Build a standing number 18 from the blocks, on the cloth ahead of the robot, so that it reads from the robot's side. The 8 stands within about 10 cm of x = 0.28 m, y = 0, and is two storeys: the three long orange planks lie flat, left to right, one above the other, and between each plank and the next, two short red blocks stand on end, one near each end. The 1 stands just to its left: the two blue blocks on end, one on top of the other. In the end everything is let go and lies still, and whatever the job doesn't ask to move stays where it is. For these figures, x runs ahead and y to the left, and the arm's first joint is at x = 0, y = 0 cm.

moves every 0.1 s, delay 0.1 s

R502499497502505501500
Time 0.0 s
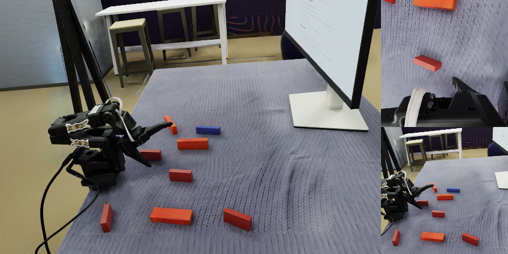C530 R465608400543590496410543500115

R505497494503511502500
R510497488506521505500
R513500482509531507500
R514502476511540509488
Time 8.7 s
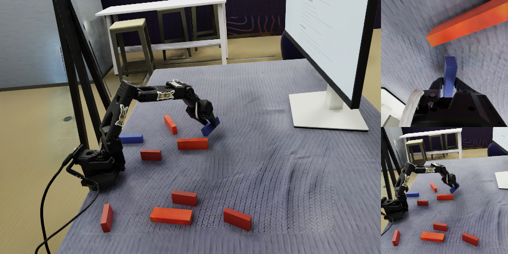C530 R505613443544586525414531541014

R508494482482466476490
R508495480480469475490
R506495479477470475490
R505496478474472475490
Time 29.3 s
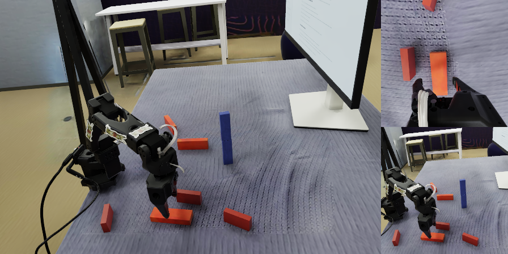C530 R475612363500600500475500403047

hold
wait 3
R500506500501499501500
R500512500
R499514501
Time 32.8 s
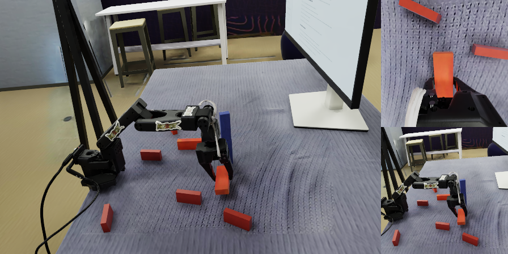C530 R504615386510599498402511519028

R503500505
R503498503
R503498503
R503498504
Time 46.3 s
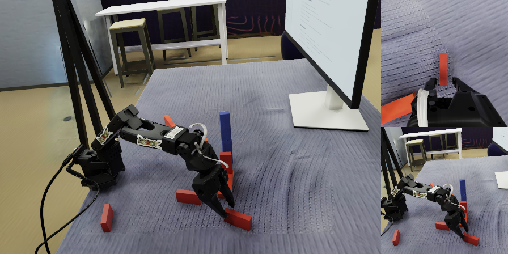C530 R506615360536591479445502417025

R504509498
R503506498
R505502501499499498494
R505500505499498499494
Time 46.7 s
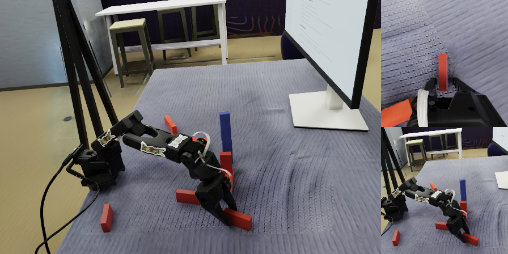C530 R507618359536591479445502417024

R505499506499497499477
R505499505499497499480
R504499504499498499489
R503499504500498499489
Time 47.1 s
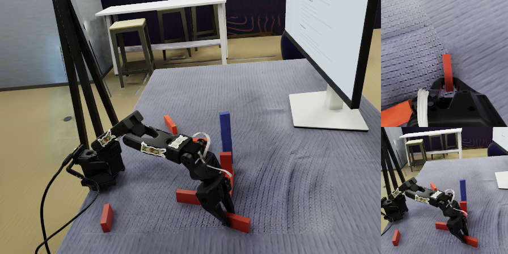C530 R507618359537591478445502417012

R504492504500500498489
R504484505501503497490
R505483509505514491490
R505487512509524486490
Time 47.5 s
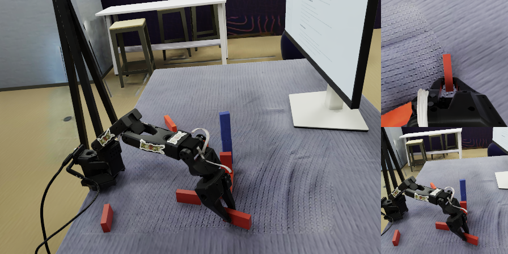C530 R508614360539589477435509425012

R504490513512530482490
R503489514515533479490
R502490515517532479490
R503490515519531478490
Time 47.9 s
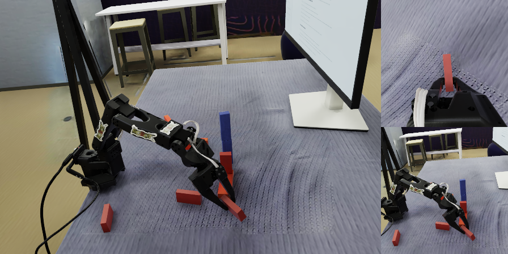C530 R508610364552581473415544471012

R502490514521531477490
R501490514522530477490
R500490514523528477490
R499491514525526477490
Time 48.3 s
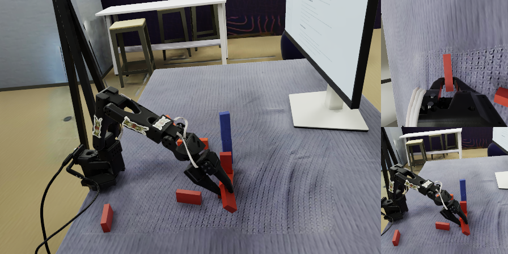C530 R508606368564571470437571531012

R499492514526525477490
R499493514528524477490
R499494514529523477490
R498495514530522477490
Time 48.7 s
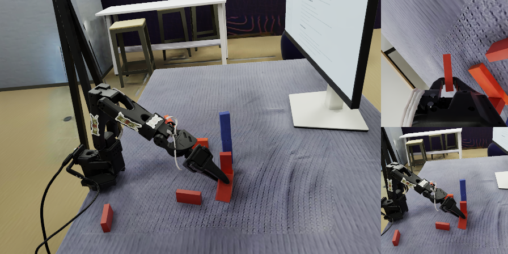C530 R507604372575559470484560579012

R499496513530519478490
R499498512529517479490
R499500511524513483490
R500501510520509487490
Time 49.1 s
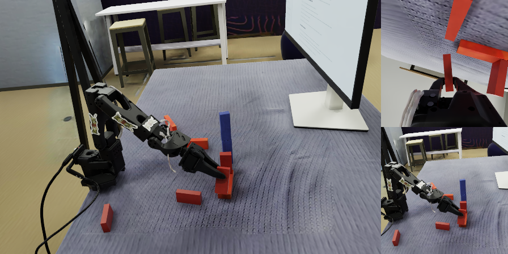C530 R505603375582548471523520595012

R501502508514505491490
R500504507509502494490
R500503506504500497490
R501501505
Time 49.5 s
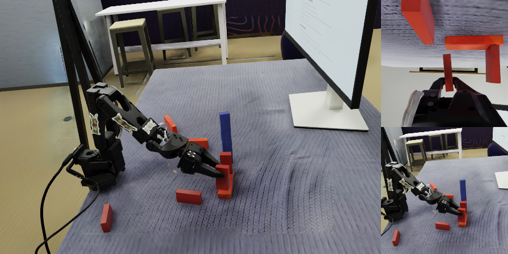C530 R505604376585544471531502595012

R502500504
R501500504
R501500505
R502500504
R501500503
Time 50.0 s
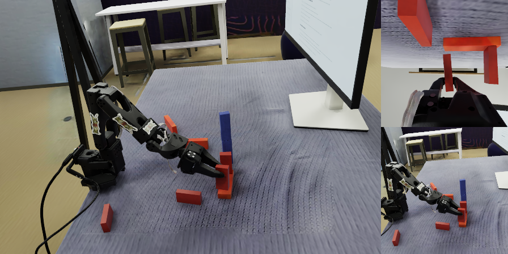C530 R506604377585544472530502595012

hold
hold
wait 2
R501502500502501497490
R501505500504502494490
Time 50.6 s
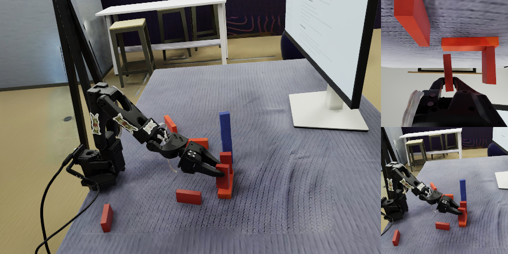C530 R506603377587541472530501595012

R500507500503502497490
R499507501
R500505500
R500504500
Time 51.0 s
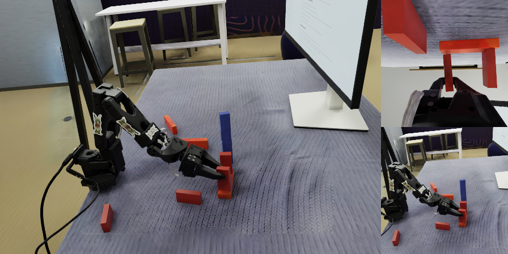C530 R506606377587540472531498595012

R500502500501500500514
R500501500500500500514
R500500500500500500512
hold
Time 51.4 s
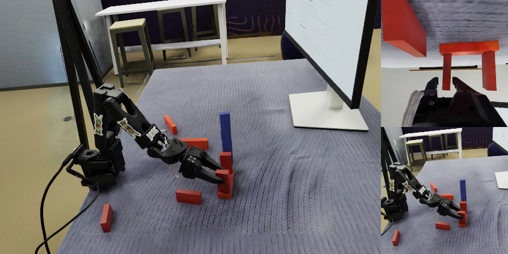C530 R506606377587540472531498595025

hold
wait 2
R500499502
R499498504500499500500
R492492505
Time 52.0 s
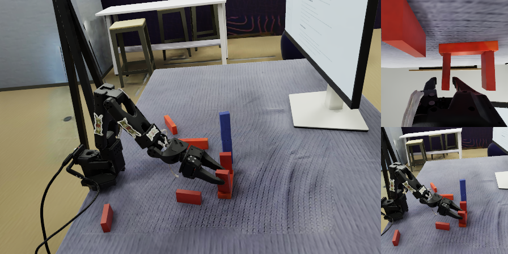C530 R506606378587540473531498595025

R486485505
R486483512498496502500
R488484519497492506500
R494489537492480514500
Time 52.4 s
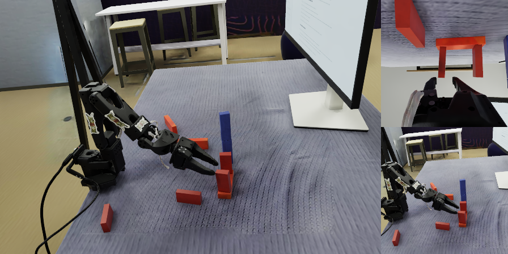C530 R500601383587544477525500597025

R500494553488469520500
R501497562486462521500
R501497564484459519500
R496501565484458518500
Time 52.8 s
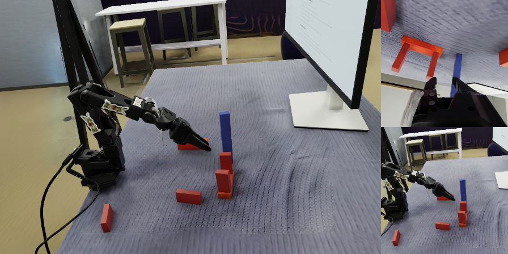C530 R499601408571570508470521593025

R491505564483458517500
R484506562483457516500
R479505560483457515500
R472505557482456513500
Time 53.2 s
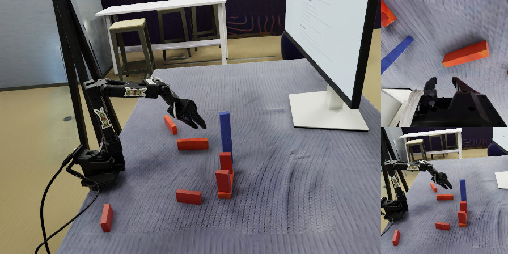C530 R492604435539589522416524548025

R467505554482456512500
R464505547483459511500
R463505541485462509500
R471505529489471506500
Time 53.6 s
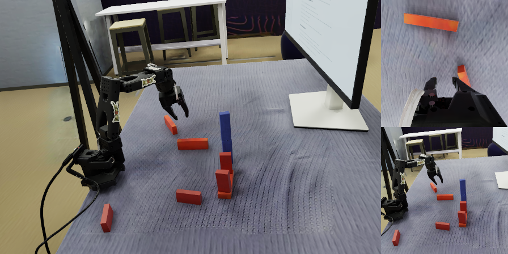C530 R476607455510599512402512484025

R479504520493479504500
R488503511495487502500
R492504508497492501500
R496502503499497501500
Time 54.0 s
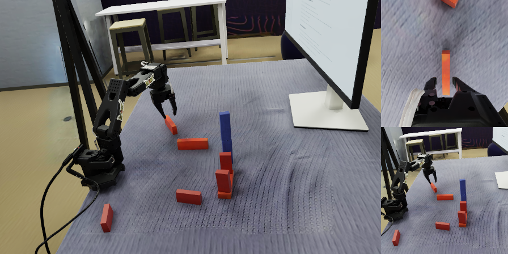C530 R470609461503600505407505463025

R499499502
R501498500
R500499500
hold
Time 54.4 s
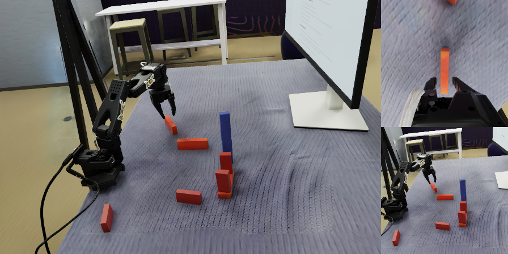C530 R469609461503600505408505462025

hold
hold
hold
hold
hold
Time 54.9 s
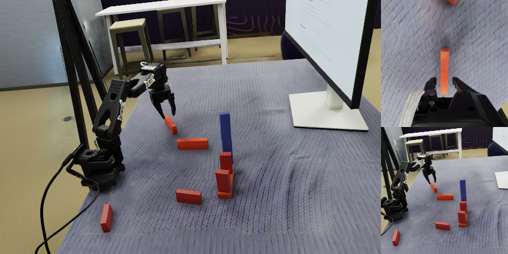C530 R469609461503600505408505462025

hold
R500507500
R501514500499499500500
R501517500
R500518500
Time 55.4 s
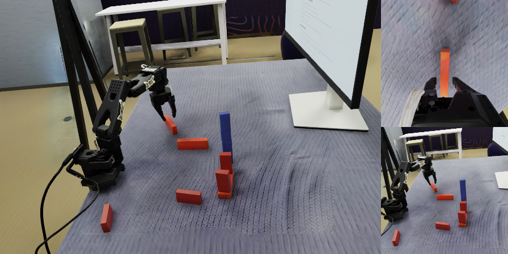C530 R469613462504600506408506461025

R500515499
R500509500
R503505500500501500495
R506503499500502500495
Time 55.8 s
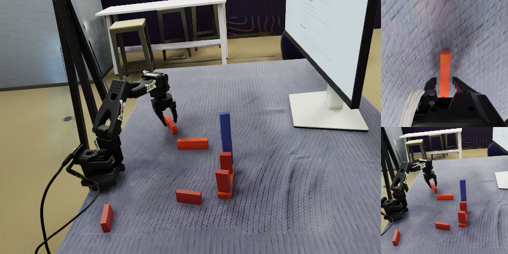C530 R469617461503600505408505461024

R506502499500503500476
R506500501500502500479
R505500501500502500487
R503500499500502500487
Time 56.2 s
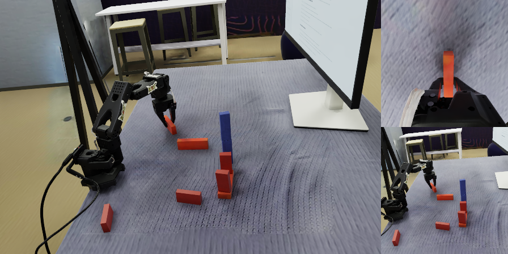C530 R470617462503600504408504461014

R505492498501502499487
R507484496502502499490
R517481491508504494490
R524481486512505491490
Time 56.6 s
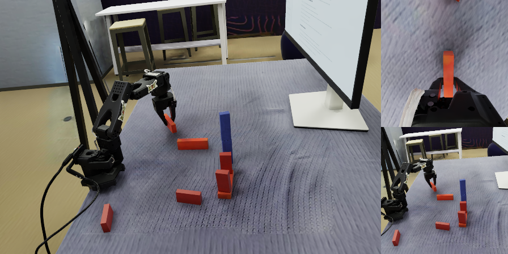C530 R472613461506599509408509462014

R529485473513508488490
R533485468515509483490
R534485456515511479490
R532484449513514476490
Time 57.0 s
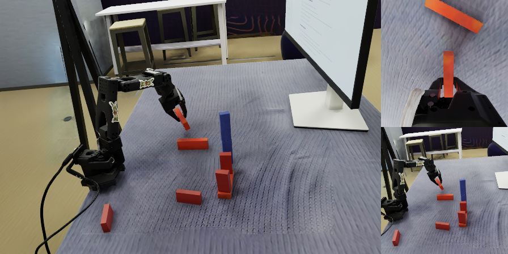C530 R485606449531591528411538476014

R527485439510517474490
R522485434507519471490
R514486431503521470490
R508486430499523469490
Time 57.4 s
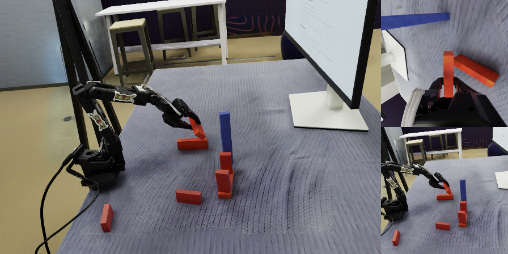C530 R495600423572565524432574503014

R505487435496523470490
R504488442493522471490
R505492454493518476490
R506497463493514482490
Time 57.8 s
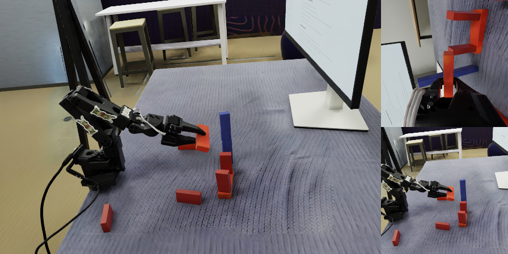C530 R498593399596527496474596511014

R511499469492511484490
R516500472492510484490
R519502480494507486490
R519503485495504489490
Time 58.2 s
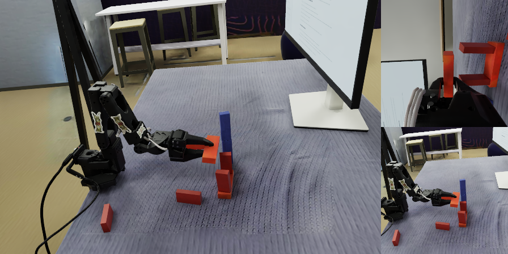C530 R503594390598505483496600503014

R514504490497503493490
R508504493498502496490
R503502495499502497490
R501499496
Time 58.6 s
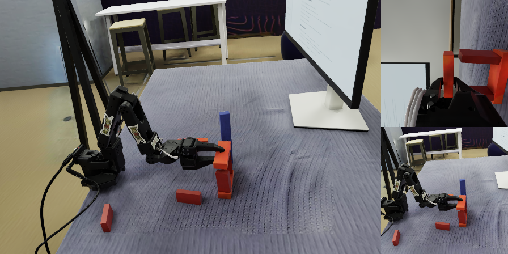C530 R507596388598498481502600499014

R501498496
R501498496
R501499496
R500498496
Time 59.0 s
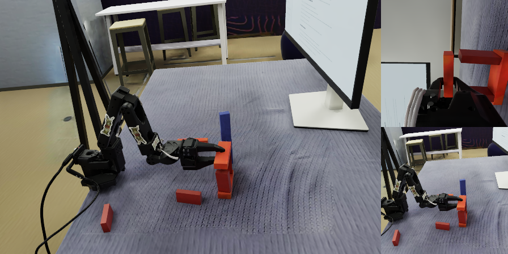C530 R507596388598497481502600499014

R500498497
R500499498
hold
hold
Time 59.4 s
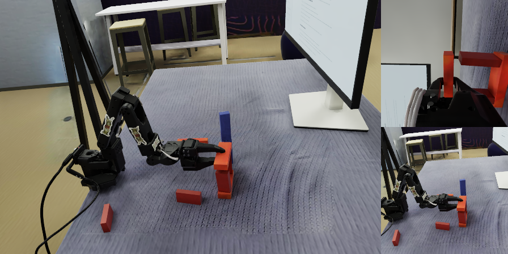C530 R507596387598497480503600499014

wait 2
R501503502500499500490
R502505504501498501490
R501507503
R501508503
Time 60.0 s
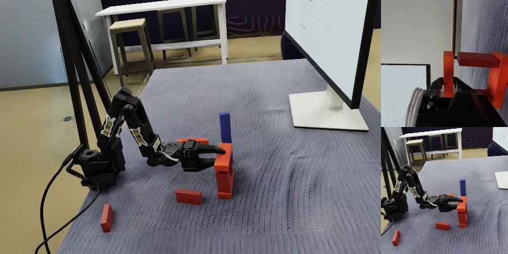C530 R508597387598497480503600499014

R500507502
R500505502
R500504502500499501520
R500503503500499501520
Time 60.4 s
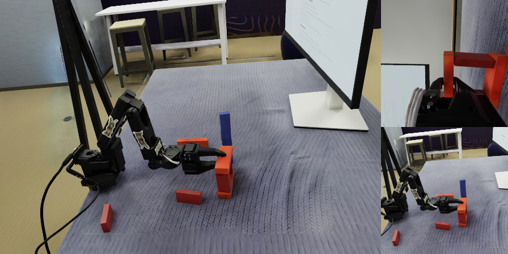C530 R508599387598496480504600499016

R500503503500499501516
R500502502
R500502502
R500501502
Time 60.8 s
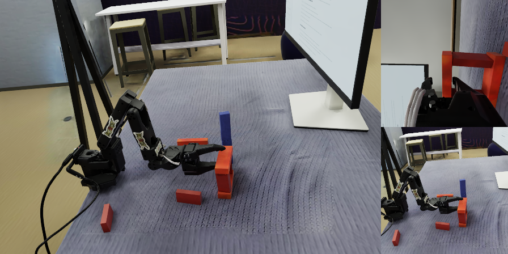C530 R508599387598497480503600499032

hold
R500504500
R500506500
R492504502501500502500
R484502504501500504500
R479502501505501508500
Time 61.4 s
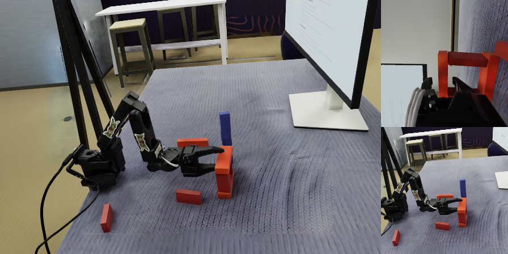C530 R505601388598500480500600500032

R478499498510503509500
R483500496516504512500
R488501493520506515500
R490499492520508513500
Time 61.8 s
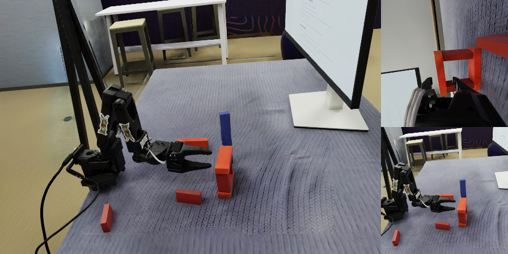C530 R498601387595522478483596522032

R491499493519509512500
R492500493520510513500
R492500493520511513500
R493500492521513514500
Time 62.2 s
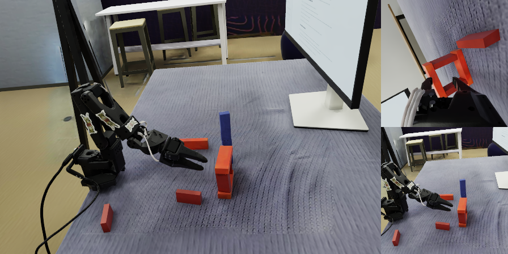C530 R494603385584550477467579552032

R494500491522516515500
R493500491525520517500
R492501490526524519500
R492503490526528522495
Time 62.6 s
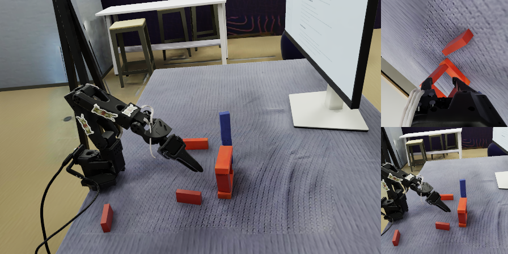C530 R491604382560578480471544585032

R491506490525530525495
R492505491521530524500
R492505491518530524500
R494505493513524519500
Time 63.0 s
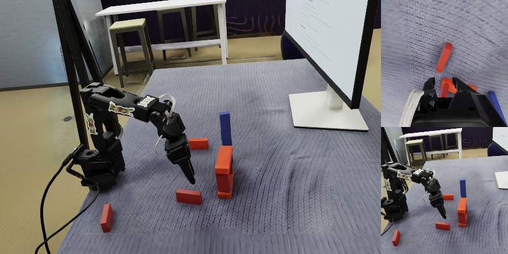C530 R488607378519598492504507600028

R495505494509519515500
R496506496506513511500
R498508497503509507500
R498505498502505504500
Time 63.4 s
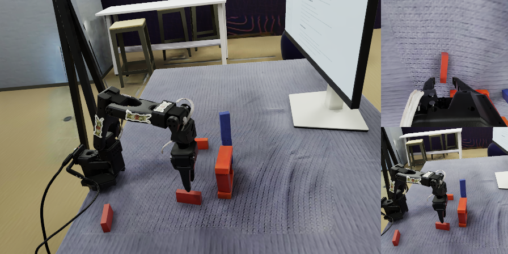C530 R486609377501600499524501597028

R498501499
R498499499
hold
hold
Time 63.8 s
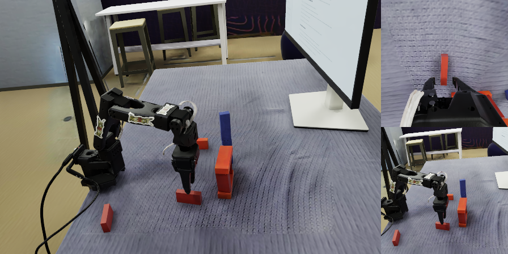C530 R486610377500600500525500597028

hold
hold
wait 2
R499507499
R499514499
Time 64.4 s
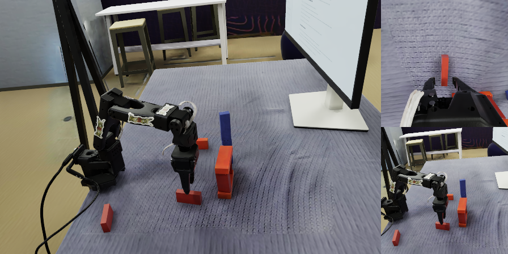C530 R486610376500600500526500597028

R499517500
R498519501
R498514501
R498510501
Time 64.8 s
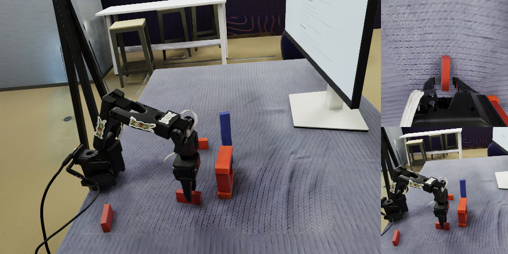C530 R486616376500600500526500597028

R498506499500501500492
R497503498500502501492
R498502497500502501475
R498501497500502500479
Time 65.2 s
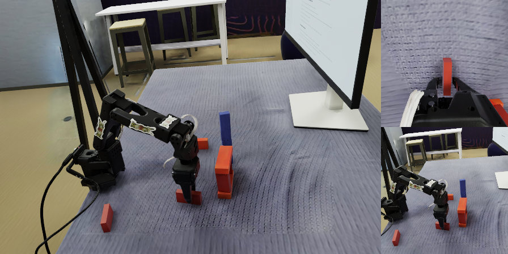C530 R485617375500600500528500596012

R499501498500501500489
R499502499500500501489
R500492502500499500489
R502482504499498498490
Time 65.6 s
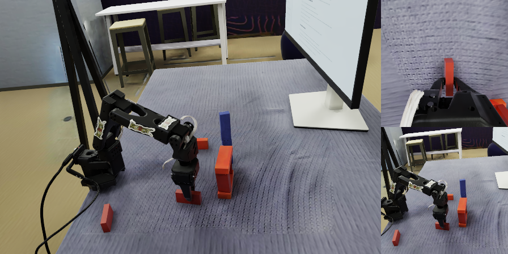C530 R485617375498600501529500596012

R506473507494497487490
R508469510489496477490
R511467516487494468490
R515465519486493461490
